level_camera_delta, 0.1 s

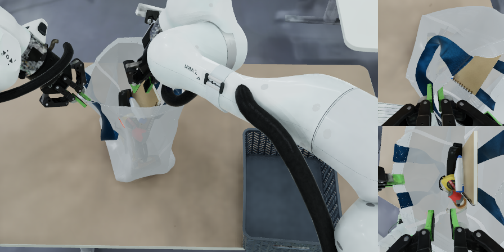R -109 764 631, -44 89 10, 86 38 35, 23. L -254 817 633, 43 90 9, 65 -38 66, 7. Camera 1045, 0 83 56, 100 0 0

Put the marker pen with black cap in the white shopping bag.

R529475479499494500501 L500500500500500500493
